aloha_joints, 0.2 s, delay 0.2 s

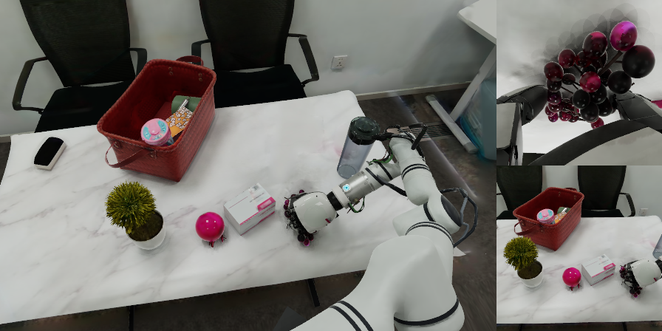R joints 34 -37 -101 31 103 -111 -161, 223 -262 19, 47 -33 -82, 57 82 0, 62, tips 46 45 154, 44 131 164, 17 89 88, 0 92 82, -18 95 79. Camera 117 220 849, 31 -53 -79, -86 -51 0
[0.597, -0.651, -1.766, 0.547, 1.796, -1.932, -2.810, 0.66, 0.046, 0.045, 0.154, 0.044, 0.131, 0.164, 0.017, 0.089, 0.088, 0.000, 0.092, 0.082, -0.018, 0.095, 0.079]

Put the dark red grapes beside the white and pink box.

[0.568, -0.610, -1.729, 0.659, 1.844, -1.945, -2.711, 0.20, 0.046, 0.045, 0.154, 0.044, 0.131, 0.164, 0.017, 0.089, 0.088, 0.000, 0.092, 0.082, -0.018, 0.095, 0.079]
